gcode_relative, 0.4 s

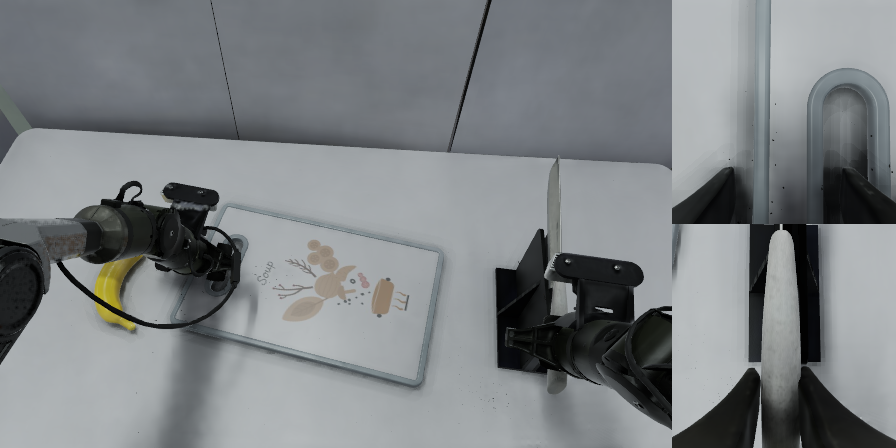R 281 -218 141, 47 -4 -88, -5 -100 2, 18. L 413 247 13, 35 -5 -93, -14 -99 0, 55. Camera 18 8 710, 57 6 -82, 10 -99 0

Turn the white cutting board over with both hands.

T1 G91 G1 X-5.2 Y-6.3 Z6.0 A0.3 B5.4 C-0.2 S0.0
T2 G91 G1 X0.0 Y0.0 Z0.0 A0.0 B0.0 C0.0 S55.5
